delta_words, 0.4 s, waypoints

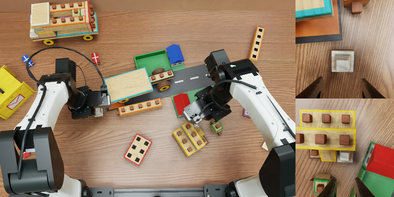R 178 773 221, -22 96 -17, -54 3 84, 22. L -192 838 263, 25 97 4, 16 0 -99, 42. Camera 899, 0 94 34, 100 0 0

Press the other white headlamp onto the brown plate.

R right 0 close 1 L right 13 down 26 away 1 tipaway 0 close 1
